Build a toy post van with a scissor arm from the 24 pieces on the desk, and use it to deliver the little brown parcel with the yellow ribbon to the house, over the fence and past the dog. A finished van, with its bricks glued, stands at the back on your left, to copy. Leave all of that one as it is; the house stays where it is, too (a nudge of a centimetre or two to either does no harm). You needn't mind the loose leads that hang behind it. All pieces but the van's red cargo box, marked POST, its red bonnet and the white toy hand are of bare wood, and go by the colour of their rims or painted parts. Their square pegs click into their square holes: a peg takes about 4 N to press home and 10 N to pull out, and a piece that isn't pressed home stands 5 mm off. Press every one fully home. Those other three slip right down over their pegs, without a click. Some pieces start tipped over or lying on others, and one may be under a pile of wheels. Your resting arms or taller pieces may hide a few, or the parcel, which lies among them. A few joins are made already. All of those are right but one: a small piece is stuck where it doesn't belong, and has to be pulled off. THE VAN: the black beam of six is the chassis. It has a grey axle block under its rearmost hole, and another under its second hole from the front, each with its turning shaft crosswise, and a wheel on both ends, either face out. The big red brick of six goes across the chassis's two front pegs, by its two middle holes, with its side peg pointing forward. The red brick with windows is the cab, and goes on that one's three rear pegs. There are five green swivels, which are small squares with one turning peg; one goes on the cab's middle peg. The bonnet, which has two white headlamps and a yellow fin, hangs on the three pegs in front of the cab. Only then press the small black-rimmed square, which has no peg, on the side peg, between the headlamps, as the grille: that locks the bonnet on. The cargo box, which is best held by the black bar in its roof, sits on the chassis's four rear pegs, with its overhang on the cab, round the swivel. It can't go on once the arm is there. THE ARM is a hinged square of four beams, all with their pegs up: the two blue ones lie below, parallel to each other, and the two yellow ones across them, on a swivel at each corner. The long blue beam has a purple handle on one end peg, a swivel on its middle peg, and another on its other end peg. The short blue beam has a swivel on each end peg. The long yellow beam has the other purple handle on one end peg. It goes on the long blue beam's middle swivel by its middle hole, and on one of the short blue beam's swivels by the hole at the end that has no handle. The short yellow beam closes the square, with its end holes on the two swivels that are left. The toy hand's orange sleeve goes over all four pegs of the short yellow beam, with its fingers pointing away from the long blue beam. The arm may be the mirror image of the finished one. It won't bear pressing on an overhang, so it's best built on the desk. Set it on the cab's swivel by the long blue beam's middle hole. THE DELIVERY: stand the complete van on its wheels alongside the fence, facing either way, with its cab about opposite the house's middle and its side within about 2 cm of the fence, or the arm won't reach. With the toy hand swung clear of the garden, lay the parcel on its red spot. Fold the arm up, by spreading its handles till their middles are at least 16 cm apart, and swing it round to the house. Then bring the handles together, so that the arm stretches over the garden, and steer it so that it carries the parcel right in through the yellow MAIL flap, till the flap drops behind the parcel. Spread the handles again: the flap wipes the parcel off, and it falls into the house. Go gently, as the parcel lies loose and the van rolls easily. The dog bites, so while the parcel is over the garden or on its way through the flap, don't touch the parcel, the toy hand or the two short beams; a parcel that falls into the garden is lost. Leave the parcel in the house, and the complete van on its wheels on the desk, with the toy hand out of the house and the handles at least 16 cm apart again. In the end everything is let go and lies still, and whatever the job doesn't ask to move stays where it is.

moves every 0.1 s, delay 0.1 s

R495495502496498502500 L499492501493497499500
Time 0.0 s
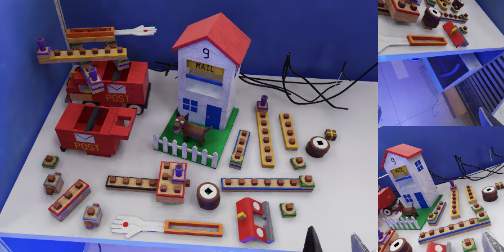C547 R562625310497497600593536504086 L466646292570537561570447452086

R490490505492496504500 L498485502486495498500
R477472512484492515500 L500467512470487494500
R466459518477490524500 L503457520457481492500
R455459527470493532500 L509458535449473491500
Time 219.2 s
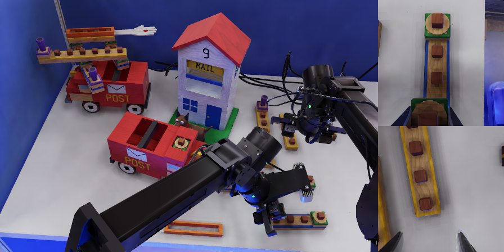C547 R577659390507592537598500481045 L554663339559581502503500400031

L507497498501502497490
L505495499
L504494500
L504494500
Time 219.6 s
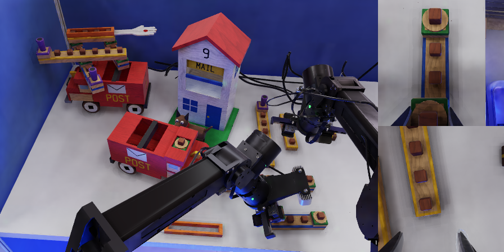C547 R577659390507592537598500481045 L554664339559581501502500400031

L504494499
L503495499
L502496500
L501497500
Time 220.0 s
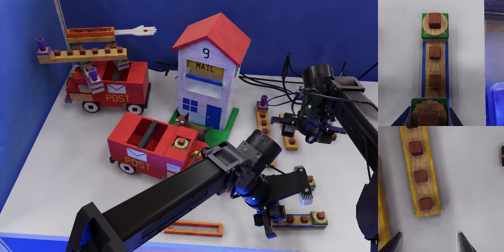C547 R577659390507592537598500481045 L555664339560580501501501400031

L500497500
hold
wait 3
L499502498
L499504495
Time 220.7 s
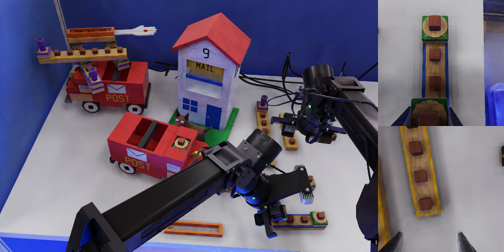C547 R577659390507592537598500481045 L555664339560580501501501400031

L501504498
L503502500
L502501502
L501500502
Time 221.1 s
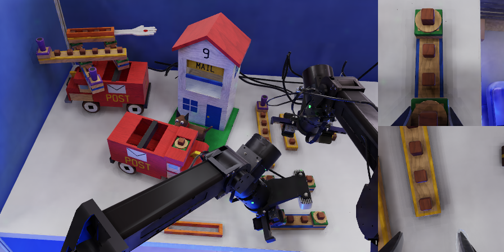C547 R577659390507592537598500481045 L555665337560580501501500400031

L501499502
hold
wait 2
L501502502
L501504502
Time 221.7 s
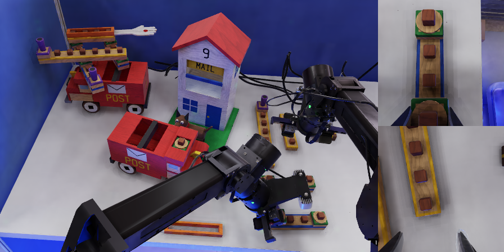C547 R577659390507592537598500481045 L555665338560580501501501400031

L501506502
L501508501
L500508501
L499508500
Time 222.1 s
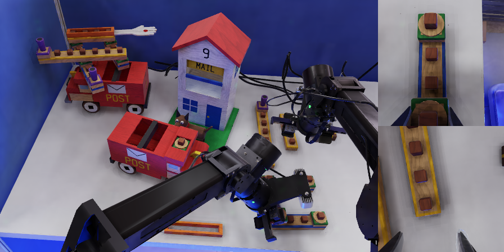C547 R577659390507592537598500481045 L555665338561579502501502400031

L499508500
L499507500
L499505501
L500505501
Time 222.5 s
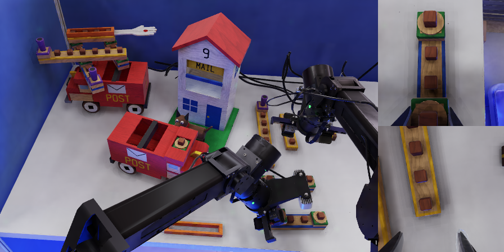C547 R577659390507592537598500481045 L555666338561579502501502400031

L499505500
L499503500
L499503500
L499502500
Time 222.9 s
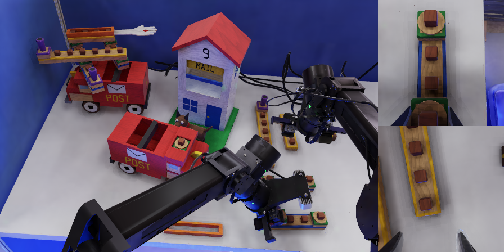C547 R577659390507592537598500481045 L556666338561579502501501400031

L499502500
L499502500
L499502500
L499502500
L499502500
L499502500
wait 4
L499499500500500498490
L499497500500500496490
L499494500500500493490
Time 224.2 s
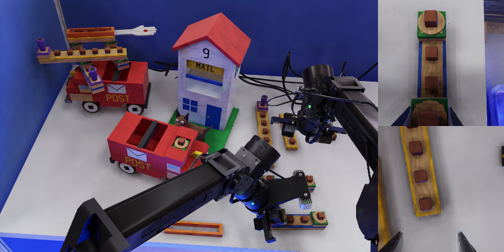C547 R577659390507592537598500481045 L556666338562578502501502400031

L499491499499500492490
L500492500499501494490
L504488500500502494490
L504488500501501496490
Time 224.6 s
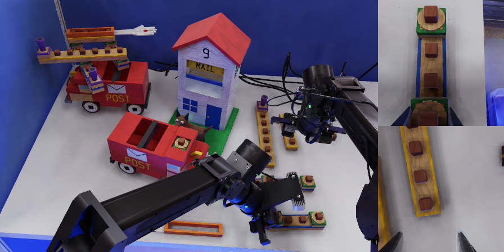C547 R577659390507592537598500481045 L554668338565576501502500400031

L504488500501501496490
L504489501501501496490
L504488500501501496490
L504488500501501497490
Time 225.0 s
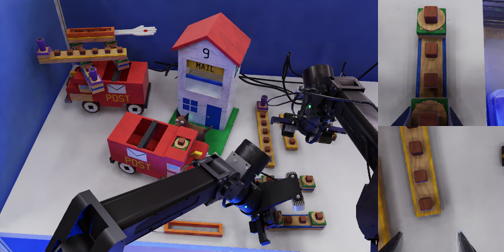C547 R577659390507592537598500481045 L554668338566576502502500400031

L504488501501501497490
L504490500500501497490
L504491500500501497490
L503493500
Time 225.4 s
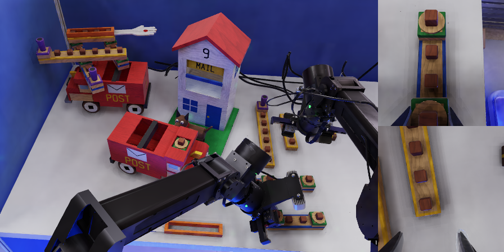C547 R577659390507592537598500481045 L554667338566575502502501400031

L502495501
L501497501
hold
hold
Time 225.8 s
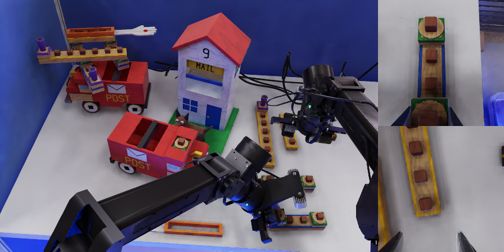C547 R577659390507592537598500481045 L555665338568574501501501400031

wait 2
L499500500
L499500499
hold
L499502499
L499503499
L499502499
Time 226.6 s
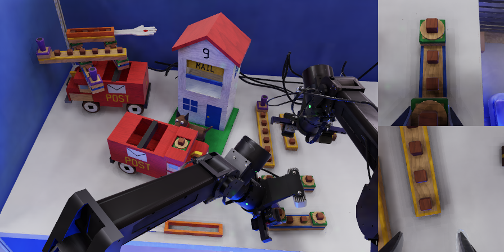C547 R577659390507592537598500481045 L555665338568573502501501400031

hold
hold
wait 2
L500502500
L500504500
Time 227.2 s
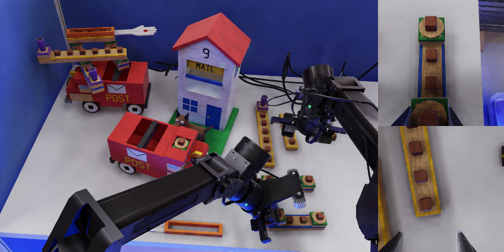C547 R577659390507592537598500481045 L555665338568574501501501400031

L500505500
L500506500
L500505500
L500504500
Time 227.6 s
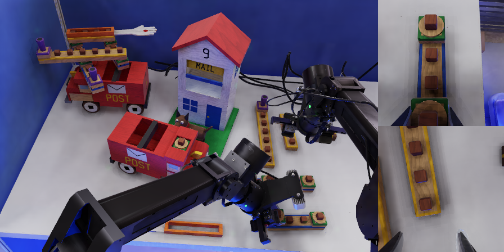C547 R577659390507592537598500481045 L555666338568573502501501400031

L500503500
L500503500
L500503500
L500503500
L500503500
L499503500
L499503500
L500502500
L499502500
L499502499
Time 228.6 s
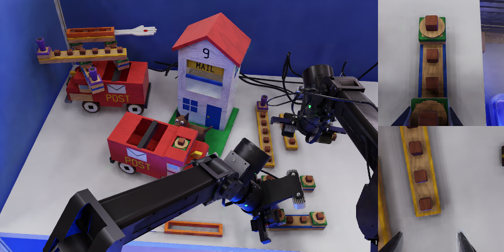C547 R577659390507592537598500481045 L555666338568573502501501400031

L499502499
L499502499
L499502499
L499502499
L499502500
L499502500
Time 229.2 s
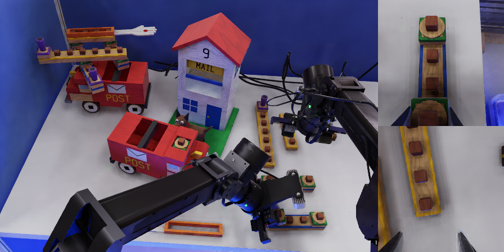C547 R577659390507592537598500481045 L555666338569573501501501400031

L499502499
L499502500
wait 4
L499499500
L499496499
L499492499
L499489499
L501485500
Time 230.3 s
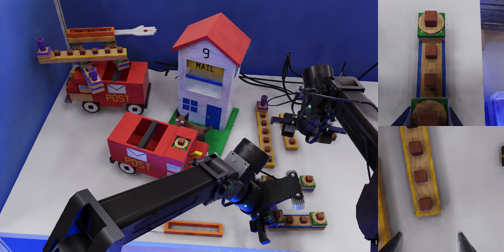C547 R577659390507592537598500481045 L554667338567574501502500400031

L502483501
L504484502502501497490
L506484502502501496490
L506484503502501496490
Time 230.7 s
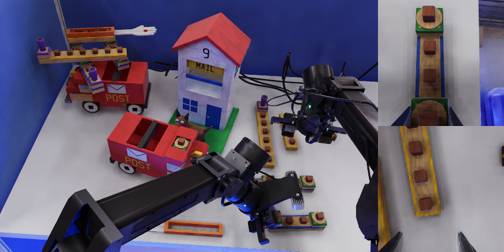C547 R577659390507592537598500481045 L553666337565576500502499400031

L506485503502501495490
L506486503502501495490
L506487503502501495490
L505487502502501496490
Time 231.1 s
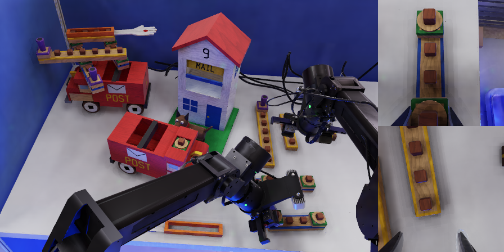C547 R577659390507592537598500481045 L553665337565576501502499400031

L504490501501501497490
L502494501
L501497500
hold
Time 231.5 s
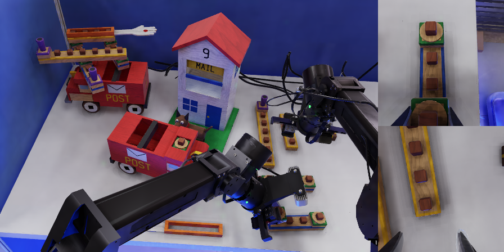C547 R577659390507592537598500481045 L554663337567574501501500400031

hold
L500503500500499500490
L499506499501498500490
L499507499
L500508499
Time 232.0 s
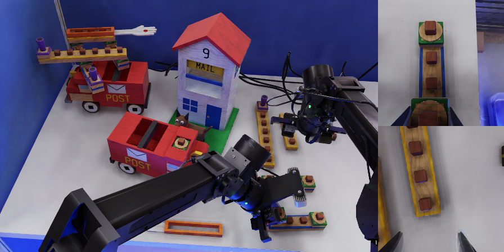C547 R577659390507592537598500481045 L554663337568573502501501400031

L501505500
L500504500
L499503500
L499503500
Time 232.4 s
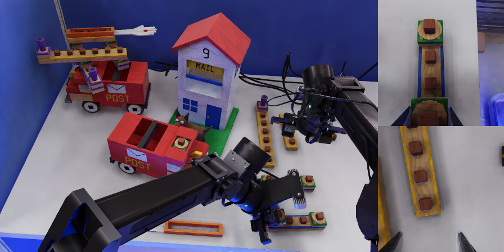C547 R577659390507592537598500481045 L554664337568573502501502400031

L499503500
L499503500
L500502500
hold
hold
